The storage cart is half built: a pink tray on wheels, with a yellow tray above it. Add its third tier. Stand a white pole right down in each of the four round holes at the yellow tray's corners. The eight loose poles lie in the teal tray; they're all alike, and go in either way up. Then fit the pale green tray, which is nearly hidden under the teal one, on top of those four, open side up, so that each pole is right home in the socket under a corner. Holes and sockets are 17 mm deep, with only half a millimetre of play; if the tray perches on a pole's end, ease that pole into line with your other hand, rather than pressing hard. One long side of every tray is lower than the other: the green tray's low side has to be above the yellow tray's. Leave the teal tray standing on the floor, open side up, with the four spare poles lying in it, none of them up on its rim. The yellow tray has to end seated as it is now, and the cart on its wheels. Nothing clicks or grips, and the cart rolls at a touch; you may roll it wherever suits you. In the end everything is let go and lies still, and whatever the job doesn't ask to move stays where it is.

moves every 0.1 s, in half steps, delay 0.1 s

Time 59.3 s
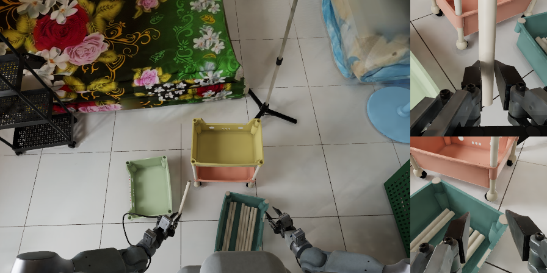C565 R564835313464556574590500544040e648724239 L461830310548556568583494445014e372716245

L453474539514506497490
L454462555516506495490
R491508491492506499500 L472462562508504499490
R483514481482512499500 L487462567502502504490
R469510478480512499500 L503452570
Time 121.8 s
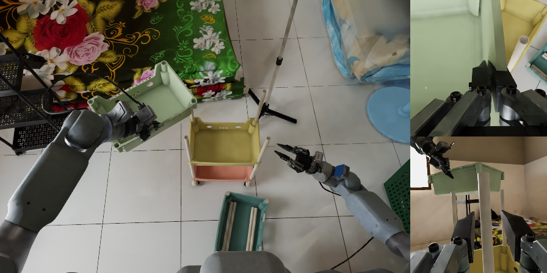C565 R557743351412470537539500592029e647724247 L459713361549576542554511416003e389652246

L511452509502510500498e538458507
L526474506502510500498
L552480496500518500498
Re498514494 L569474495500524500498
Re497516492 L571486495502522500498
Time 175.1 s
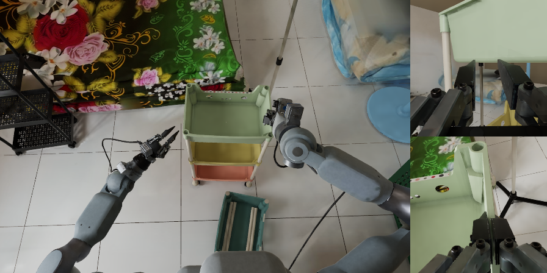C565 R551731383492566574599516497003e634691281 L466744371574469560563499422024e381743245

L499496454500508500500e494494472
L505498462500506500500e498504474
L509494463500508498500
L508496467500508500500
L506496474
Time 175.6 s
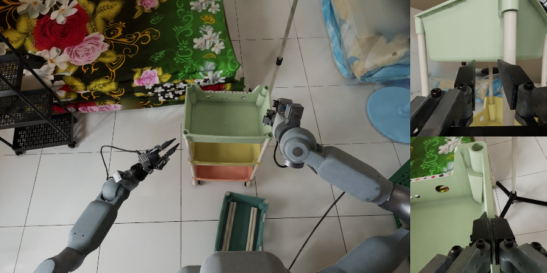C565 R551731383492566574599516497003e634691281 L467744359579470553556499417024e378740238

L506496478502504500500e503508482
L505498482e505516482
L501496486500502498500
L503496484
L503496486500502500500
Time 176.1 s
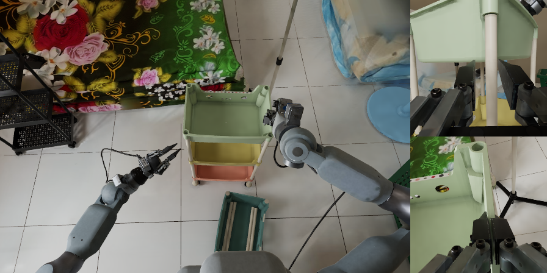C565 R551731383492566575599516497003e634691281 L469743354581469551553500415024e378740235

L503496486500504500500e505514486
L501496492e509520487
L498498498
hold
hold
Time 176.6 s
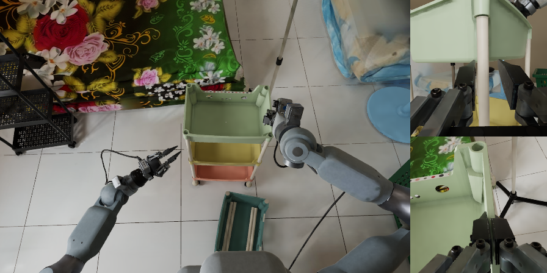C565 R551731383492566575599516497003e634691281 L469743351582470549552499414024e379742233

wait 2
R502500500 L511498509
R502502498 L521498517
R502502498 L523496522
L519498519e519534509
L517498515e518530507
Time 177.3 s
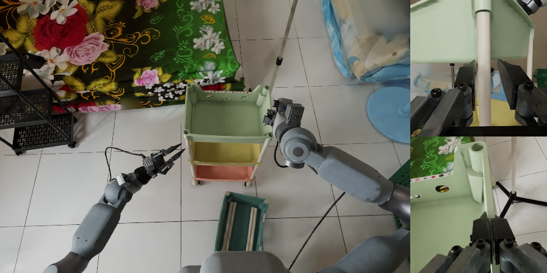C565 R551731383492566575599516496003e634691280 L473743354582470549551500414024e381745235

L505496510
L505496508
L509498509
R500502500 L513498509
L513498509
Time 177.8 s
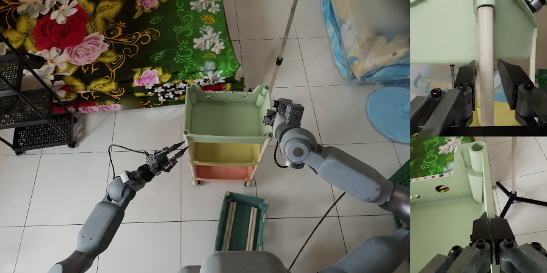C565 R551731383492566575599516497003e634691280 L476743356582470549552500414024e383750236

L511498509
L506500506
hold
hold
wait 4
L500500500500500500476
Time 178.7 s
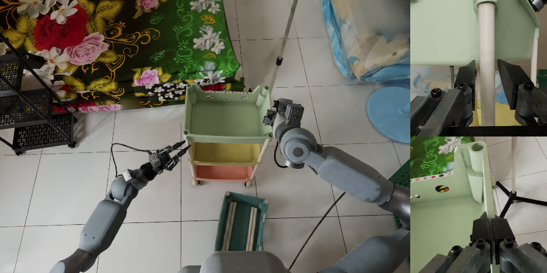C565 R551731383492566575599516497003e634691280 L478743357582470549552500414024e384751238

R500502500 L500500500500500500476
L500500498500500500486
L498500496500500500487
L498500496500500500487
L498500494
L500500496
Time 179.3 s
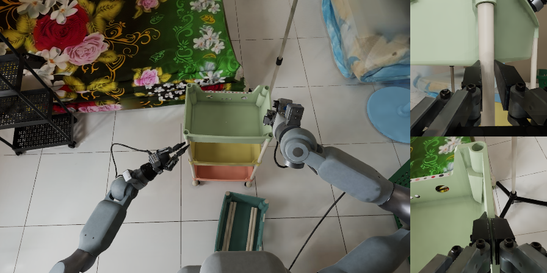C565 R551731383492566575599516497003e634691280 L478743357582470549552500414014e384751237

L502500498
L502500500
L502500502
hold
L498500502
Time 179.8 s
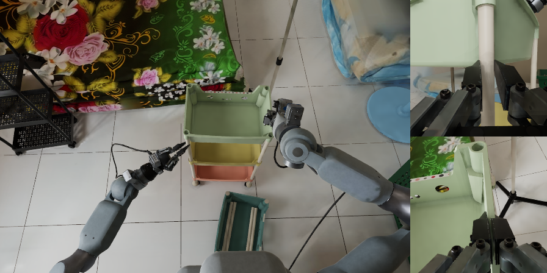C565 R551731383492566575599516496003e634691280 L478743357581469549552500414014e384751237

Re498488500
Re498488500 L496500500e504508496
L496500498e504508494
L496500498
R498500500500500498498 L500500498
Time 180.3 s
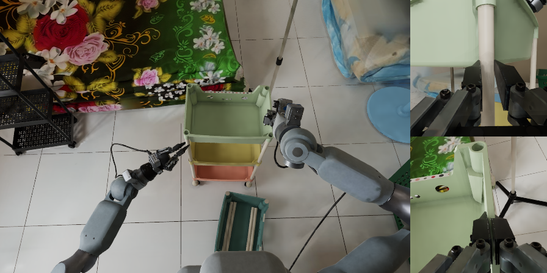C565 R551731383492566575599516497003e634689280 L477743357582470549551500414014e385752237

hold
hold
L500500500
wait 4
R500502500 L500500500500500500516
R500504500502500498498 L500500500500500500516
R500504500 L485502491500500498513
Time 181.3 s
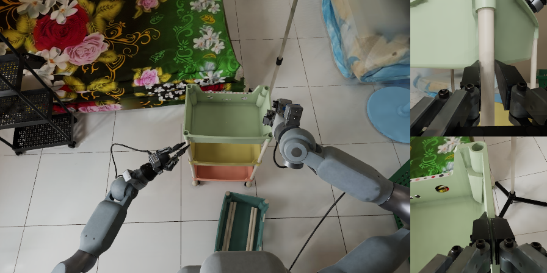C565 R551731383493566575599515497003e633689280 L478743357582470549552500414020e385752237

R500508498 L473504484500500500505
R500506500 L471508486
R500504500 L477506488
L486504493
R500502500502500498498 L488500493
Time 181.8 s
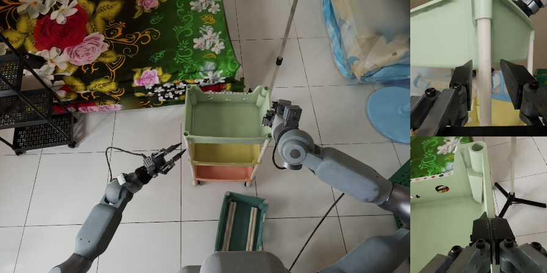C565 R551732383493565575599514497003e633689281 L473744354582470549551500414030e383749234

R500504500 L486496493e501502486
R500506498 L487496491e501504486
L487494491
L489494491
L490496493
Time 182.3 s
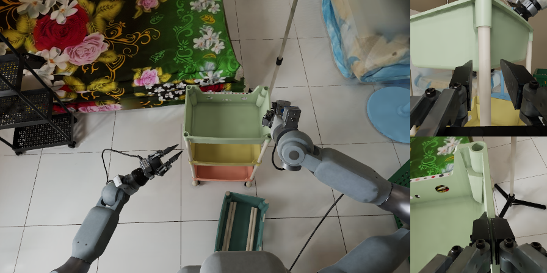C565 R551732384494565576599513497003e633690281 L469743352582470549552499414030e382748231

L494498496
hold
hold
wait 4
R500502498500500500538 L490504493
R500502498500500500538 L481508487
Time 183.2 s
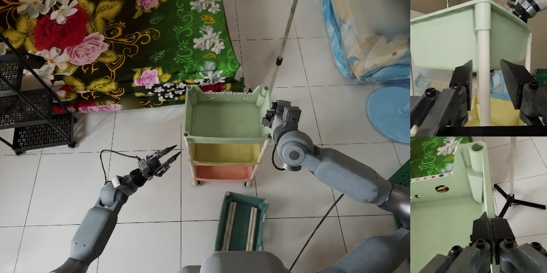C565 R551732383494565576599513497007e633689280 L468743351582469549551500414030e381747230

R501472492500500500529 L477512488
R501440486500500500510 L477510490
R501432490 L482508493e505510484
R513436485 L482510493e509514483
R526440474 L479510490
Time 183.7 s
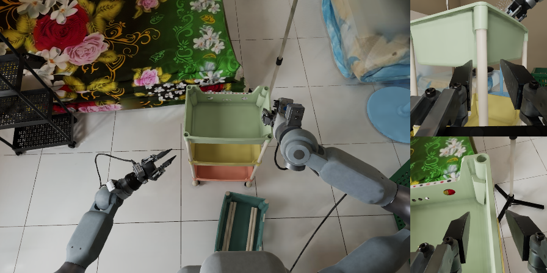C565 R551724380494566575599513497040e634687279 L464745348582469549551500414030e381746227

R522446477 L480508493
R528456474 L482508493
R536466466e523490454 L482508493e507508486
R538466471e523490452 L482508493e509514485
R519480483 L488506497
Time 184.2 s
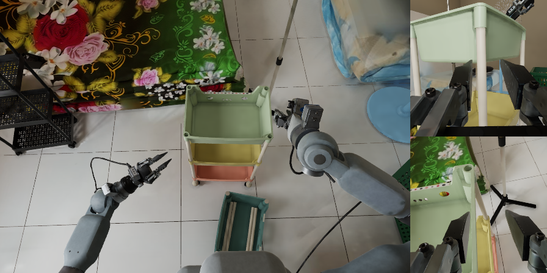C565 R559714373494565576599513497040e639685270 L459746346582469549551500414030e381746224

R517484487 L496504500
R517486483
R519482485
R515484487 Le510516495
R513486489e506488478 Le510518495
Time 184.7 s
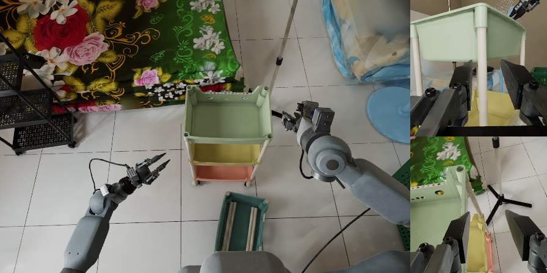C565 R564711369494565576599513497040e642685264 L458747345582470549551500414030e382747223

R511488491e505486480
R511488493
R511490491
R511490491
R506492494
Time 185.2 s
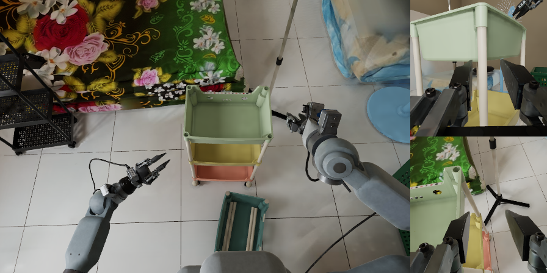C565 R567709367494565576599513497040e643684260 L458747345582469549552500414030e383749222

R502494498
R500496500 Le506508498
R500494500 Le506508498
R500494500
R500494500
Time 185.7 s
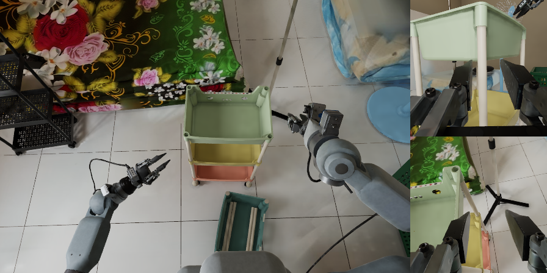C565 R567709366494565576599513497040e643684260 L458747345582470549552500414030e384750222

R500494500
R500494500
hold
hold
hold
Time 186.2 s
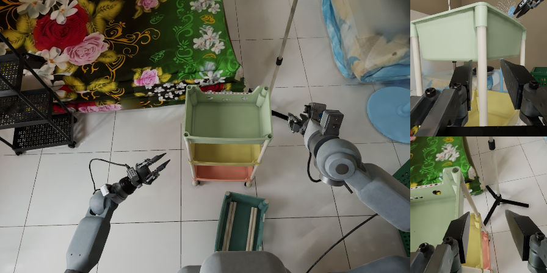C565 R567708366494565576599513497040e643684260 L458747345582469549552500414030e384750222

hold
hold
hold
hold
hold
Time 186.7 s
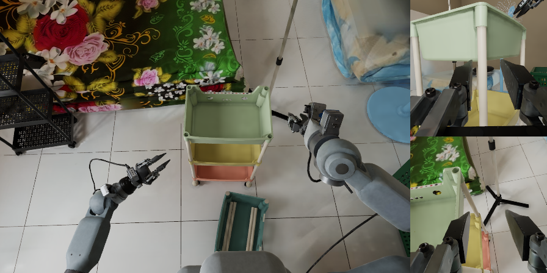C565 R567708366494565576599513497040e643684260 L458747345582469549552500414030e384750222

hold
hold
hold
hold
hold
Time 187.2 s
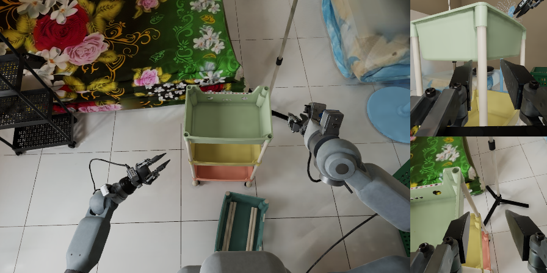C565 R567708366494565576599513497040e643684260 L458747345582469549552500414030e384750222

done
